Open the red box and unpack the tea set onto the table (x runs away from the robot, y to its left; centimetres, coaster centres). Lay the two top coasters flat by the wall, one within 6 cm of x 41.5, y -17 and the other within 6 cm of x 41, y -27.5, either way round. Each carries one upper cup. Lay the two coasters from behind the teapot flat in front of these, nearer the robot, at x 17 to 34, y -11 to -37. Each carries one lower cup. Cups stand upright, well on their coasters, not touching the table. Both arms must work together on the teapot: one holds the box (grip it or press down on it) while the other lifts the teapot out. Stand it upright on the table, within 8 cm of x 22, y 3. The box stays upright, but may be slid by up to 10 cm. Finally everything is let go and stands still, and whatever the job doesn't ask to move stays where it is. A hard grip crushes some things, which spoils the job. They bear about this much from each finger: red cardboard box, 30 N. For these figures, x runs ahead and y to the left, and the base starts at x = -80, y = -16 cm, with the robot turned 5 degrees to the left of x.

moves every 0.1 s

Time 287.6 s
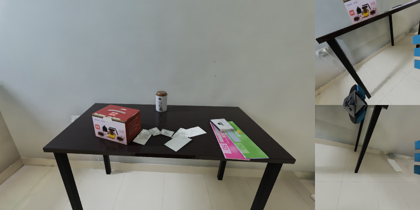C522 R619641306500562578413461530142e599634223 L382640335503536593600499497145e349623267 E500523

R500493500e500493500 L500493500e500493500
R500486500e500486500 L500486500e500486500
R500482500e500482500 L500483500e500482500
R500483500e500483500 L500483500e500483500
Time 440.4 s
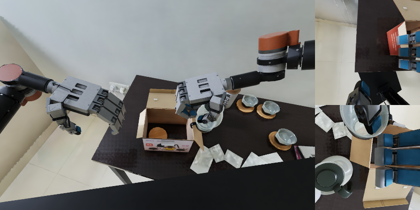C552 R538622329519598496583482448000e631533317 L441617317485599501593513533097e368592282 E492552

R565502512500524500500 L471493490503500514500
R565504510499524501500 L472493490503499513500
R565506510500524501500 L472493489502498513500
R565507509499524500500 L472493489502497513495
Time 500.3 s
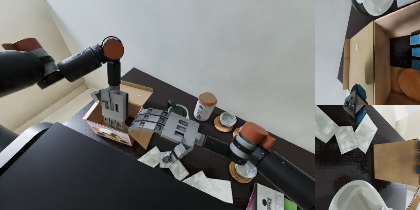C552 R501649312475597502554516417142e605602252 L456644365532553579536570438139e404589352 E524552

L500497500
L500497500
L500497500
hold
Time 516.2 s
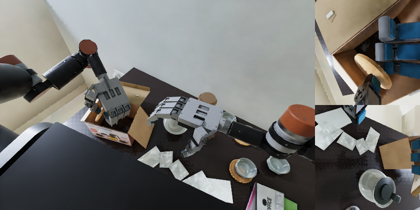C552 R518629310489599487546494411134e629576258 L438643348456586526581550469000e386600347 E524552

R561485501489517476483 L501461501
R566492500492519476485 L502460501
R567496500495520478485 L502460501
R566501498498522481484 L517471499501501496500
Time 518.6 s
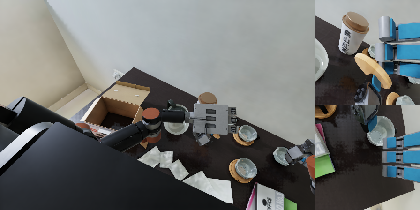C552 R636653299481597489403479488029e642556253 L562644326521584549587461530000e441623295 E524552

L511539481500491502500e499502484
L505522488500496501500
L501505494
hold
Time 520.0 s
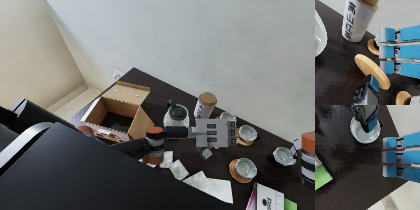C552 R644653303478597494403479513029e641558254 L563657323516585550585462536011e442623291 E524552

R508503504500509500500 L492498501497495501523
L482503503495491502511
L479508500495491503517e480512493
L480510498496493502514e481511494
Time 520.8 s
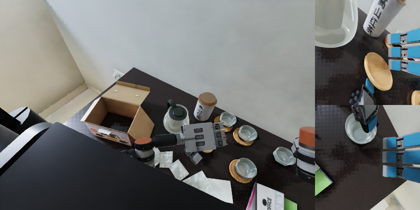C552 R646654304478597496404479521029e640560254 L550665321506589545580469551054e430631283 E524552

L488510492
L487505491
L487495490e480507504
L486486490e477508511
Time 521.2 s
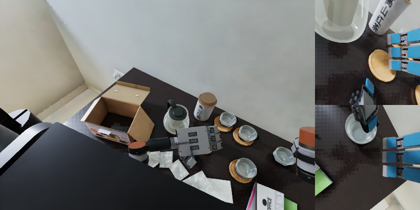C552 R646654304478597496404479521029e640560254 L545665317506589545580469552055e424633281 E524552

L490475492
L494469496
L511472499499509500500
L527477502498518500500
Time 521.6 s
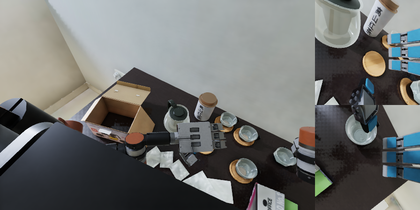C552 R646654304478597496404479521029e640560254 L546653314510591540585471544055e421630301 E524552

L526476509498522501500
L522474509496526503500
L506475514497526505500
L491475517496525507500
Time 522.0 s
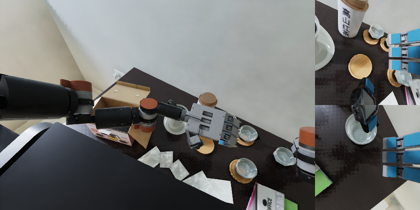C552 R646654304478597496405479521029e640560254 L551643317518595527597479509056e431610329 E524552

L471476522497523510500
L456473526498521511500
L446478526499517511500
L443479524501512510500
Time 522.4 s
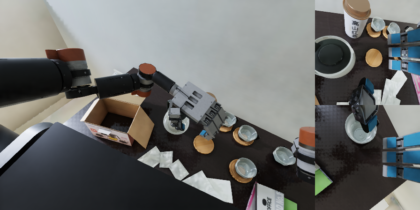C552 R646654304478597496405479521029e640560254 L531633326508598518598496480056e431591342 E524552

L440480523501509509500e471486521
L439480521501507509500e467490519
L440481520502504508500
L438481518503504507500
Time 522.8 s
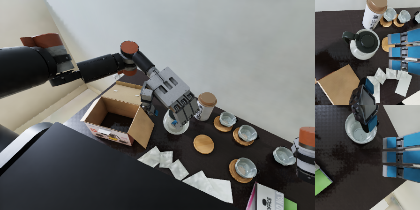C552 R646654304478597496405479521029e640560254 L503624335496598520595510470056e416585351 E524552

L437481516503503507500
L436481516503501508500e457495508
L445486513503500506500e464502503
L456490510502500503500
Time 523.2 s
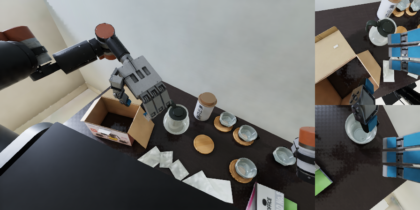C552 R646654304478597496405479521029e640560254 L478617341487596524593520468056e400582355 E524552

L476496505
L496499502
hold
hold
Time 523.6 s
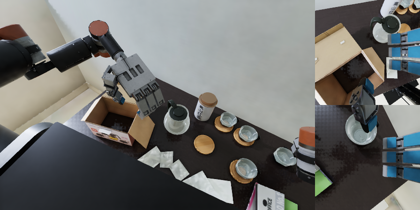C552 R646654304478597496405479521029e640560254 L474616342486596524592521468056e396581355 E524552

hold
R501509500
R501517499
R501518498
R501517499
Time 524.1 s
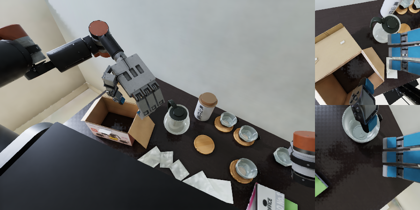C552 R647660304478597496405479521029e639565255 L474616342486596524592521468056e396581355 E524552

R500515499
R499514499
R500511500
R500509500
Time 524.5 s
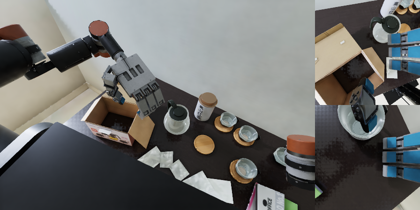C552 R647665303478597496405479521029e638569255 L474616342486596524592521468056e396581355 E524552

R500504500501500500483
R500501500500500500483
hold
hold
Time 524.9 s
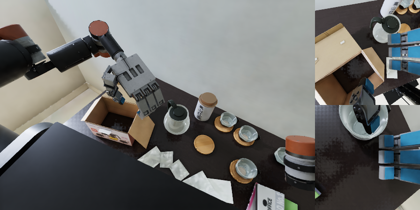C552 R647666304478597496404479521011e638570255 L474616342486596524592521468056e396581355 E524552

hold
hold
R500500500500500500488
R500500500500500500488
hold
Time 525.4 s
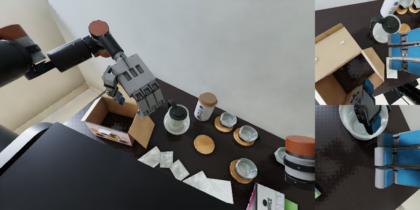C552 R647666304478597496404479521000e638570255 L474616342486596524592521468056e396581355 E524552

hold
hold
R500494500
R500488500
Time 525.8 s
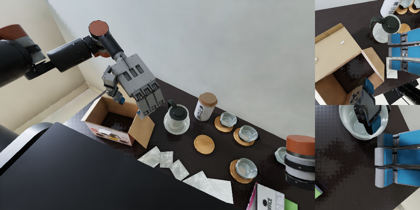C552 R646665303478597496405479521000e638569255 L474616342486596524592521468056e396581355 E524552

R500480500
R500474500
R501472501
R501472501
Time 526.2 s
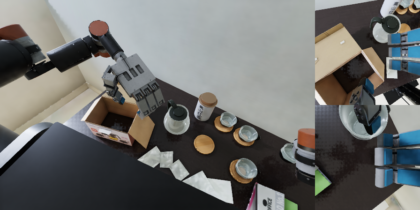C552 R646654303478597495405479521000e640560254 L474616342486596524592521468056e396581355 E524552

R501484501
R501496501
hold
hold
R487492504501497500500
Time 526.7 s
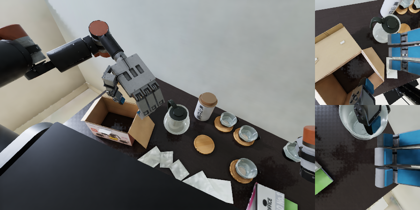C552 R646651304478597496404479520000e639557254 L474616342486596524592521468056e396581355 E524552

R473485508501494500500
R460488513500491500500
R450493516500489500500
R447497515501488500500
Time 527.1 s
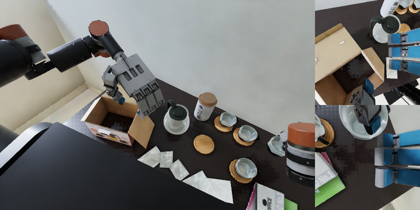C552 R630647309479597493403479509000e632555258 L474616342486596524592521468056e396581355 E524552

R448499515501488500500
R447501515500488500500
R447503514500489500500
R448504514500489500500e479519505
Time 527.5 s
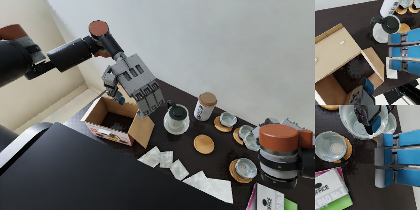C552 R607647315480598490403479491000e619557262 L474616342486596524592521468056e396581355 E524552

R448505514500488500500e482523504
R448509513500489501500
R447509513500489501500
R448511513500488501500
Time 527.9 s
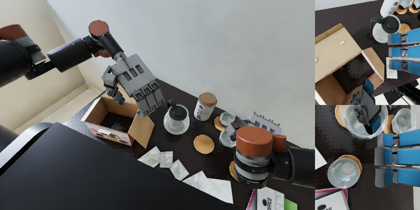C552 R581650323483598487407480471000e609569263 L474616342486596524592521468056e396581355 E524552

R448514513500488501500
R458517509499492501500e490554489
R467520506499494501500e489550486
R482514501499497502500
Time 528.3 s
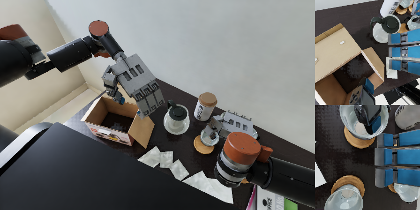C552 R565656328485598484411479459000e604588259 L474616342486596524592521468056e396581355 E524552

R495505498
hold
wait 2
R499505500
R499510500
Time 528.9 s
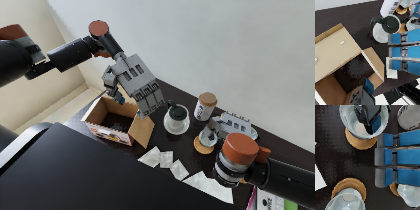C552 R564658328484597484411478459000e604590258 L474616342486596524592521468056e396581355 E524552

R499512500
R498512501e497519492
R498511500e498518491
R500510498
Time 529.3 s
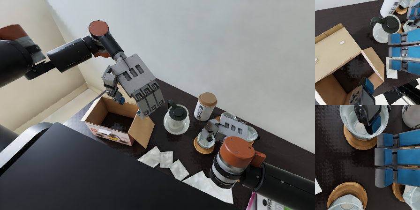C552 R564663328484597484411478459000e603596256 L474616342486596524592521468056e396581355 E524552

R499504498500500500514
R498499499500500499510
R498498499500500500514e500510495
R498498499500500500510e501512493
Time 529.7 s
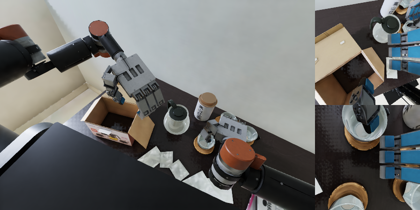C552 R563663328484598484411479459016e602598255 L474616342486596524592521468056e396581355 E524552

R499490499
R499478500
R500469500
R500464500e508490505
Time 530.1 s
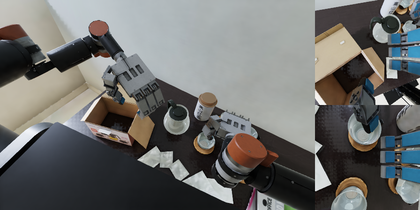C552 R563655327484597484411479459018e604595256 L474616342486596524592521468056e396581355 E524552

R508463492501498500500e519491503
R515465483501497501500
R522468477500496500500
R526472472500496500500
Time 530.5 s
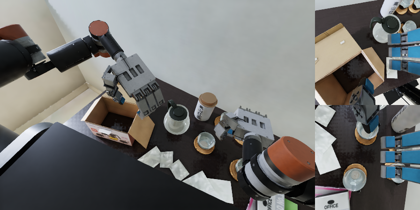C552 R570638318485597483413479455019e617588257 L474616342486596524592521468056e396581355 E524552

R529474470500496500500
R528473470500495499500
R529473471501496499500e528414507
R528473471501496500500e503350507
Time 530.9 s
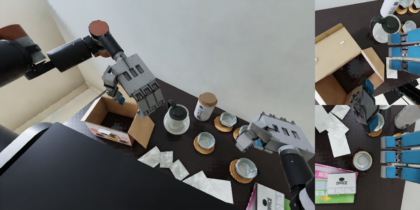C552 R579628304483597481418475448019e630569258 L474616342486596524592521468056e396581355 E524552

R525480486501497496500e493400499
R515491498501500495500e496469497
R503498500
hold
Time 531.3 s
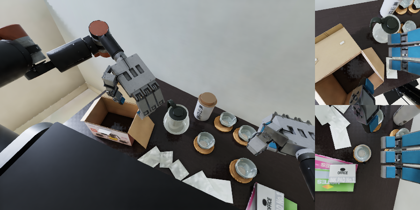C552 R584624301487597482418479447019e628547258 L474616342486596524592521468056e396581355 E524552

hold
hold
hold
hold
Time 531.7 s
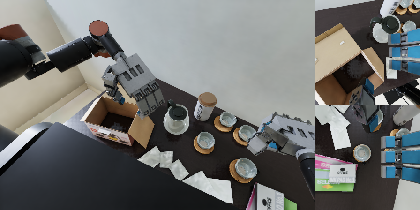C552 R584624301487598482418479447020e629547258 L474616342486596524592521468056e396581355 E524552

hold
hold
hold
hold
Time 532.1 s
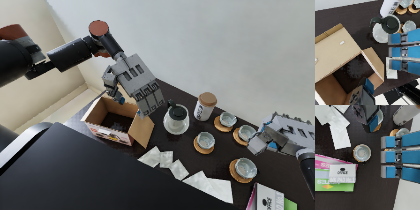C552 R584624301487598482418479447020e629547258 L474616342486596524592521468056e396581355 E524552

hold
hold
hold
hold
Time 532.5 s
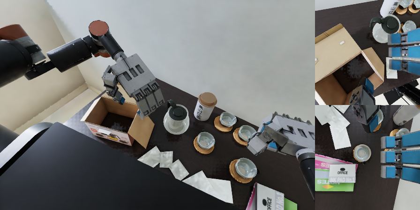C552 R584624301487598482418479447020e629547258 L474616342486596524592521468056e396581355 E524552

done
